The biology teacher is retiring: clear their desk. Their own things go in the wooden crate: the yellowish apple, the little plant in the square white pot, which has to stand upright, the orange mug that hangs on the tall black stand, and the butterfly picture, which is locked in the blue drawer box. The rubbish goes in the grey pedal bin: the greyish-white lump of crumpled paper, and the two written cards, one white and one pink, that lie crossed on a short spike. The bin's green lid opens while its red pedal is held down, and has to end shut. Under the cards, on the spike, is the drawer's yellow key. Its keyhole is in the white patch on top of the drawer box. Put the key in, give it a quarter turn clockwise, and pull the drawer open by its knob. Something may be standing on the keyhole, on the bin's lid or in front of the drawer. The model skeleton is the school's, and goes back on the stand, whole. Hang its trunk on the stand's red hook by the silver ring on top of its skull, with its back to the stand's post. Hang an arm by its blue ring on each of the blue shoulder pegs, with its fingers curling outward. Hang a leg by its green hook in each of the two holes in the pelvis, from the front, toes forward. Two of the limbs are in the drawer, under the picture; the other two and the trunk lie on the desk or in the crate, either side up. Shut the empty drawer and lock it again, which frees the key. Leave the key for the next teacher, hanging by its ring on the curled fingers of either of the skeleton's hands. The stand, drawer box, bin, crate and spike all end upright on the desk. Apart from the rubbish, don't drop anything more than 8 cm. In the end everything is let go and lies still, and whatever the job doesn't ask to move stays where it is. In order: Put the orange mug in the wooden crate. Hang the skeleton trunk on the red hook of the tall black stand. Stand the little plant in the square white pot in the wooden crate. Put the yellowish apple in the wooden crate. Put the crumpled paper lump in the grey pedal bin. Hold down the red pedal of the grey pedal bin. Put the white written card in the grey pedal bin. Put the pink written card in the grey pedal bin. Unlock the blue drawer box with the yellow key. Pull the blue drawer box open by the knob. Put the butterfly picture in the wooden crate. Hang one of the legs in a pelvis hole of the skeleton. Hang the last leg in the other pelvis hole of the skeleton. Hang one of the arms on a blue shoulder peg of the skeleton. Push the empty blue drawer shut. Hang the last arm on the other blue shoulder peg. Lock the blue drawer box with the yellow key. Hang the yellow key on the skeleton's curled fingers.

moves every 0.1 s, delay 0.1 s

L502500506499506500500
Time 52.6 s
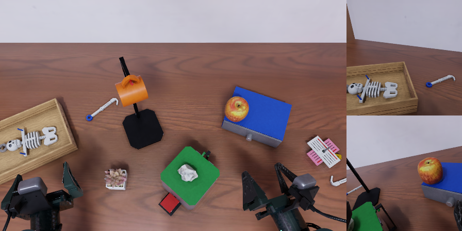C564 R548656295469508595590536526096 L422656295473506596596501527096

L505499513498512500500
L512497518498519499500
L523495519499525500500
L529489518501528501500
L530485518503529501500
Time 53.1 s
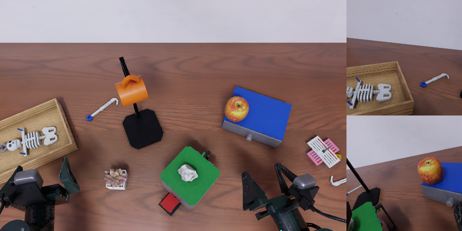C564 R548656295469508595590536526096 L423656302490509599600499510096

L530482518503529502500
L530479519504530502500
L530474519505530503495
L529473520505530503495
L534473524506537502495
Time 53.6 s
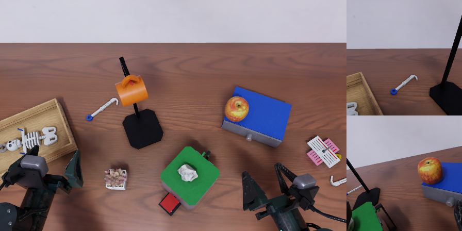C564 R548656295469508595590536526096 L432652310524507597597497476091

L539473529506545502500
L544477530505550501500
L547477527505553501500
L547476524506551501495
L547478521505549501495
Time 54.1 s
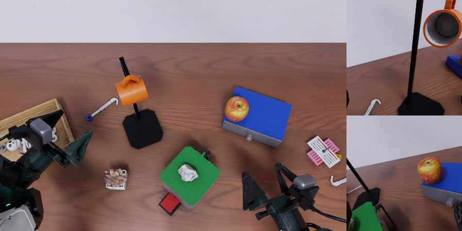C564 R548656295469508595590536526096 L446646326574503568568498426086

L543481514504540500500
L538483509504532500500
L530488505502521500500
L522492506500512499500
L513493505501506500500
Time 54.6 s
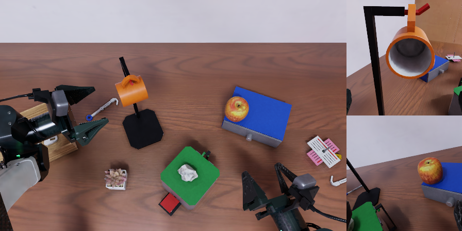C564 R548656295469508595590536526096 L458643331591501541541500409085

L507494505501503500500
L504493504
L503494503
L503494503
L503494503
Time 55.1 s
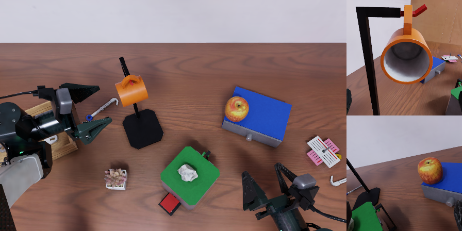C564 R548656295469508595590536526096 L459642331591501540540500409085

L503495503
L502498502
hold
hold
hold
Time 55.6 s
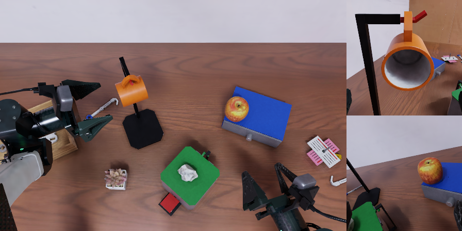C564 R548656295469508595590536526096 L459641332592500539539501408085

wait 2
L506501501499501500500
L512501503
L517500505500501499500
L517499507
L515499509
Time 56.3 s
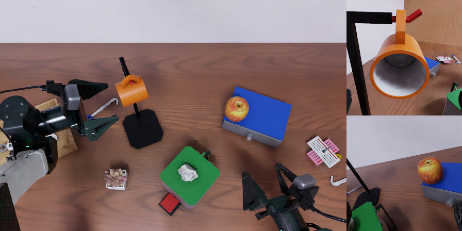C564 R548656295469508595590536526096 L465642332594501535535499406085

L514498511502497500500
L512498511502496500500
L511499512502496500500
L508499511502495500500
L507500511502495500500
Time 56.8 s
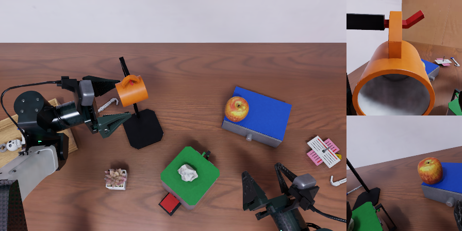C564 R548656295469508595590536526096 L472641334594500534534498406085

L504500509503495501500
L503500509503496501500
L500498507503496501500
L499497506503497500500
L498497504503497500500
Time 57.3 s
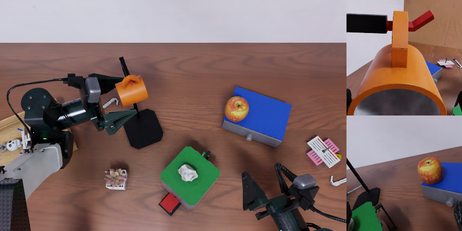C564 R548656295469508595590536526096 L473642336593501535535497407085

L498498504503497500500
L498498504503497500500
L498498504503497500500
L498498503502497500500
L499499503
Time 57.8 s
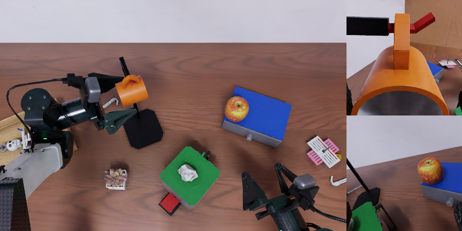C564 R548656295469508595590536526096 L473641336593500537537499407085

hold
hold
hold
hold
hold
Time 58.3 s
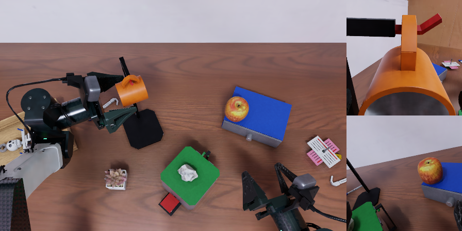C564 R548656295469508595590536526096 L473641337592500538538499408085

L500500498501501501463
L500500498501501501463
L500500498501501500482
L500500499500501500491
L500500499500500500491
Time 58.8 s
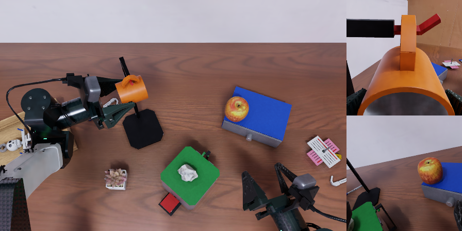C564 R548656295469508595590536526096 L473641337592499538538501408058

L500501499499500500491
L500498499
L500495500
L500492500
L500490500
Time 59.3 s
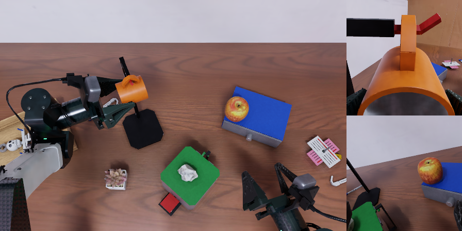C564 R548656295469508595590536526096 L473641337593500538538499408058

L499490500
L499489500
L499489500
L499489500
L499489500
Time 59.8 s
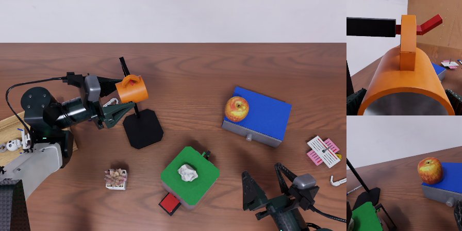C564 R548656295469508595590536526096 L473641337593500538538498408058

L499489500
L499489500
L499491500
L500494500
L500497500
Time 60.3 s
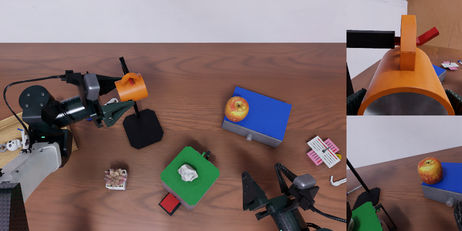C564 R548656295469508595590536526096 L473639337593500538538500407058

hold
hold
hold
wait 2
L502500495
L505500489
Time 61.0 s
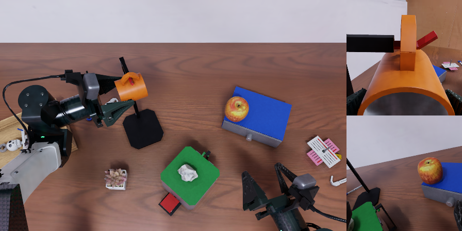C564 R548656295469508595590536526096 L473638337593500538538500407058

L507501483
L509506478
L510506473
L510507470
L500510473495495500490
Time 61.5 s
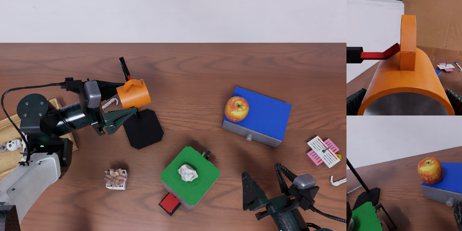C564 R548656295469508595590536526096 L476635328593499537537502407058

L490513477492491500490
L477516483486485501490
L466518489482480501490
L461519496483479502490
L462519500485480502490
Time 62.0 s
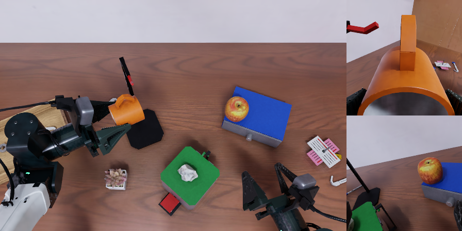C564 R548656295469508595590536526096 L468637320585508552552484416058

L462519504485481502490
L460517505486482502490
L450520504480478503490
L441522504475474503490
L435521503474471505490
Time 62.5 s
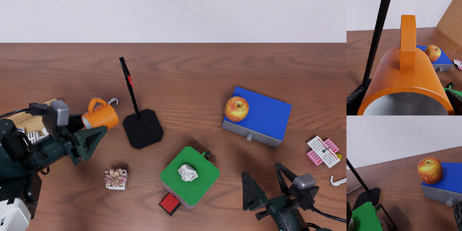C564 R548656295469508595590536526096 L451646318567531567573459446058

L433522503473471506490
L432523503472471506490
L430526503470471506490
L429530501468471505490
L428531500468470505490
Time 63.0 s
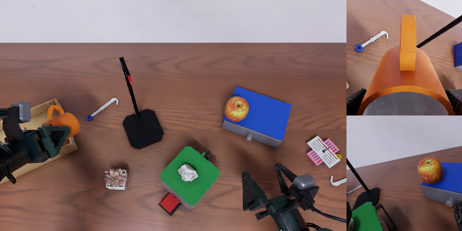C564 R548656295469508595590536526096 L423654316535567566587450504058

L428530499467469505490
L427531496466468504490
L427532494465467504490
L426533493464466504490
L428534492464466504490
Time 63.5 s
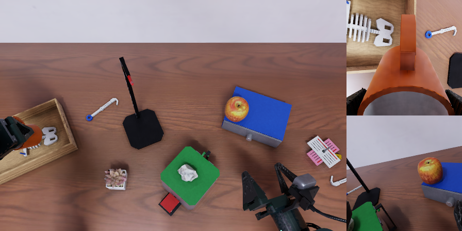C564 R548656295469508595590536526096 L397662315512592537577468555058

L428535491465465504490
L439537488469469504490
L449539486472473504490
L465535486480480503490
L475530491486485503490
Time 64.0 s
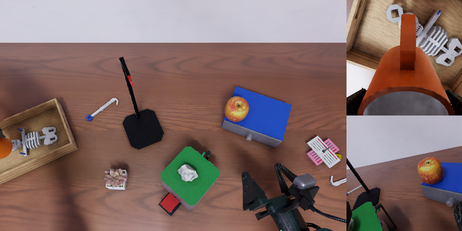C564 R548656295469508595590536526096 L378671312501600507557494582058

L485522493491490502490
L490517495494493501490
L494515495495495499490
L495515495495496499490
L495515496496496499490
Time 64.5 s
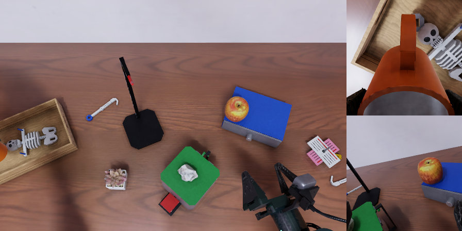C564 R548656295469508595590536526096 L376672312498600504553498585058

L496516495496496498490
L497513495496497498490
L498509496497498499490
L500504498
hold
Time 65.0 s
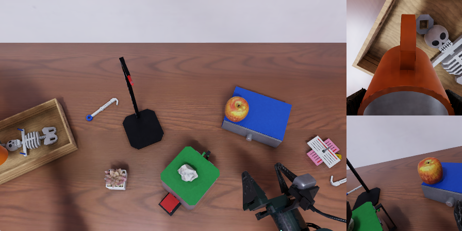C564 R548656295469508595590536526096 L375676311499600500550500586058

hold
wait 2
L503513497499500498490
L505525495497501498490
L506535496497501498490
L505539498
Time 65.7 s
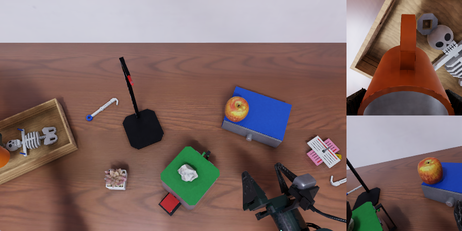C564 R548656295469508595590536526096 L376681310500600499550501586058

L504535500499501499490
L503530501500501499490
L503521501
L503516501
L504511501
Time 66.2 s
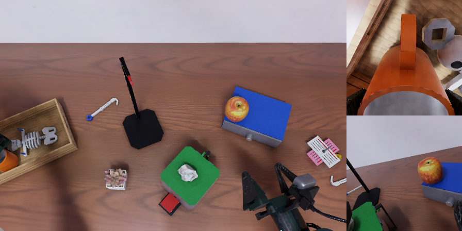C564 R548656295469508595590536526096 L375691310500600499550501586058

L504508501
L505506500
L505505500
L504505500
L504505501
L503504500
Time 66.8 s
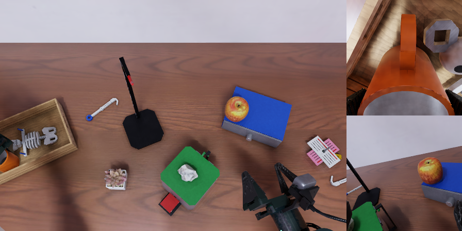C564 R548656295469508595590536526096 L375692310500600499550501586058

L503503500
L503502501
L502501501
L502502501
L502501501
L502501500
L502501500
L502501500
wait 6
L501501500501501500516
L501501500501501500516
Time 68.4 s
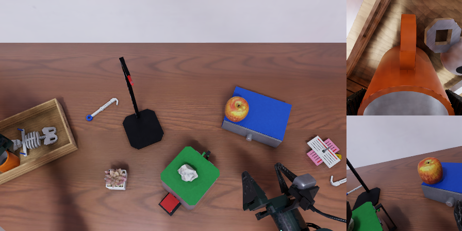C564 R548656295469508595590536526096 L375693310500600498550501586062

L500499500501500500511
L497495502
L497495502
L497495502
L492478507504500503500
L488461513506500505500
L490452514506499505500
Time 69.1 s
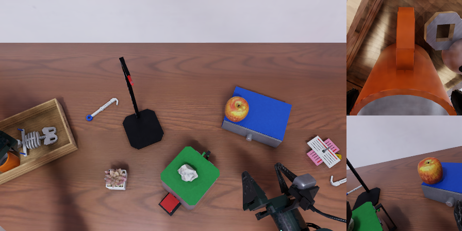C564 R548656295469508595590536526096 L376692311500600499551501586072

L495450512506499505500
L504454510504494504500
L510457512504489504500
L516471520503478504500
L520483523502469504500
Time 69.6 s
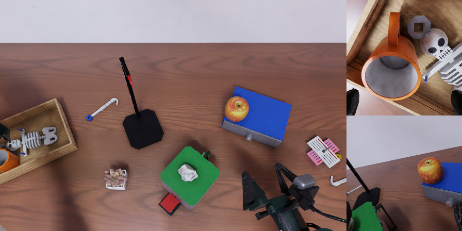C564 R548656295469508595590536526096 L379680315499600500545500589072

L522490526502459504506
L522495527501452504506
L518501523500450505505
L515506518499451504500
L509509511498458504500
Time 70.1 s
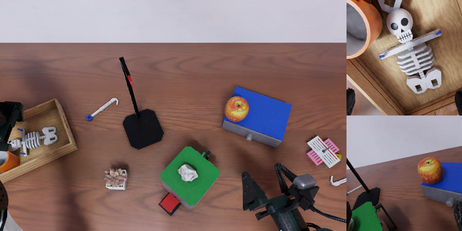C564 R548656295469508595590536526096 L391680327497600500494500600080

L504508508498465504500
L499511504498476504500
L495513503498484504500
L493514502499491504500
L492515504500495504500
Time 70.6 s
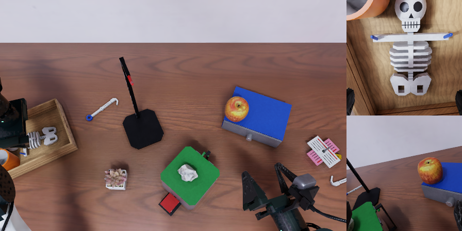C564 R548656295469508595590536526096 L392684330495600499471500596080

L495512500498497503500
L497511495497497502500
L497508495497497502500
L497506495497498502500
L497505496497498502500
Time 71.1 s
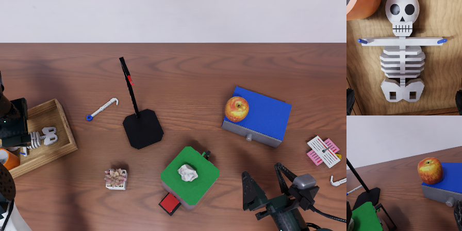C564 R548656295469508595590536526096 L391686330494600500469499595080

L497505496497498502500
L498505496497498502500
L499503497
L500502498
L501501498
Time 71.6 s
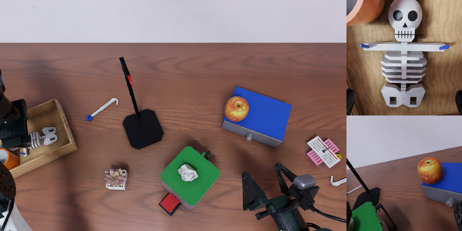C564 R548656295469508595590536526096 L390687330492600498468500595080

hold
hold
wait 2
L501510498499501499500
L502520497498501499500
L502526498
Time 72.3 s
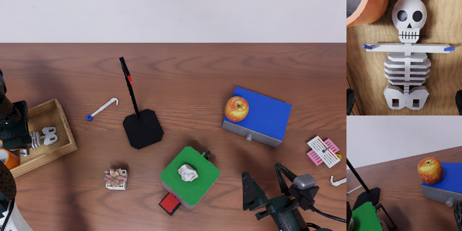C564 R548656295469508595590536526096 L391689329493600496468502595080

L501527500
L499523502
L498519503501501500500
L497514503
L497510503502501501500
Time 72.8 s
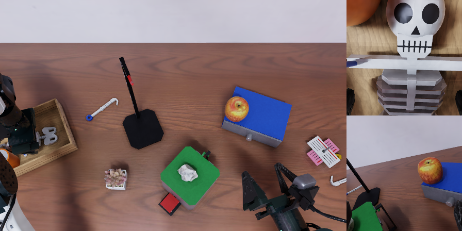C564 R548656295469508595590536526096 L391700329493600495468502595080

L498505502
L498502501
L498499501
L498499502
L498499502
L498499502
L498499502
L498499502
L499499501
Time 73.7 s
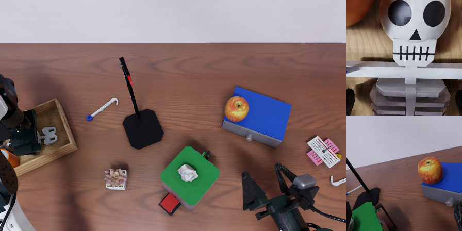C564 R548656295469508595590536526096 L391701329493600496468501595080

hold
hold
hold
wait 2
L500499499500500500463
L500499499500500500463
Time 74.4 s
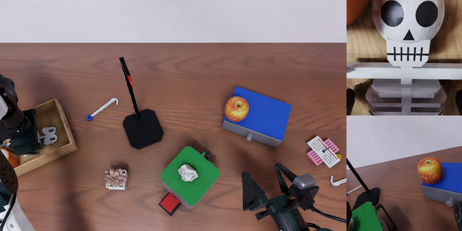C564 R548656295469508595590536526096 L390701330492600497469500595062

L500499500500500500482
L500499500500500499490
L500499500500500499490
L500499501500500500490
L498482508503500501490
L495465514507499502490
L494454514507499503490
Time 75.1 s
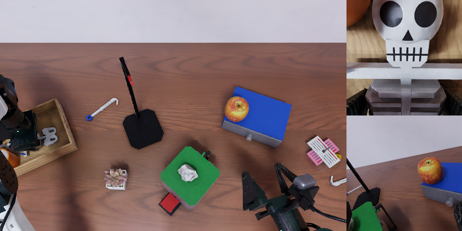C564 R548656295469508595590536526096 L391700329493600495469503595054

L493445515508499503490
L497452507505499502490
L499464502503499501490
L498476502
L497481505504499501490
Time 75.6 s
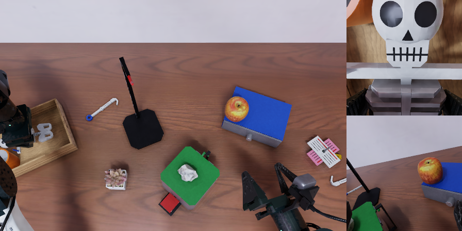C564 R548656295469508595590536526096 L391691328494600493469505595054

L495481509505499502490
L495481509505499502490
L495481509506499502490
L495483508505499502490
L496485507505499502490
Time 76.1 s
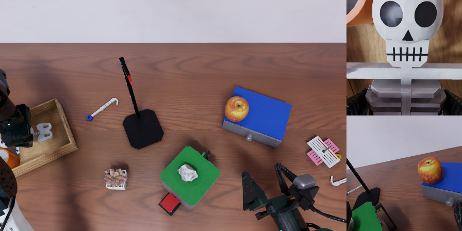C564 R548656295469508595590536526096 L391689329493600494469503595054

L497487505504499501490
L498492502
L499497501
hold
hold
